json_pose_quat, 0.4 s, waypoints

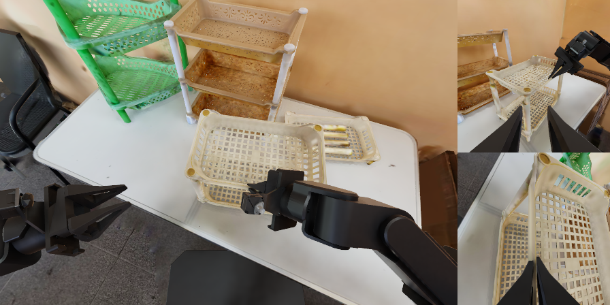R 367 -23 188, 49 61 -62, 84 -14 52, 3. L 321 205 261, 44 -90 -4, -90 -44 0, 28. Base. Camera 219 26 586, 50 0 -87, 0 -100 0
{"right": {"position": [0.367, -0.023, 0.188], "rotation": [0.036, -0.620, -0.654, -0.433], "gripper": 0.003}, "left": {"position": [0.321, 0.205, 0.261], "rotation": [0.367, 0.612, -0.384, 0.587], "gripper": 0.028}, "base": [0.000, 0.000, 0.000]}

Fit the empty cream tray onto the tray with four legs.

{"right": {"position": [0.370, -0.023, 0.187], "rotation": [0.030, -0.628, -0.648, -0.431], "gripper": 0.000}, "left": {"gripper": 0.029}}
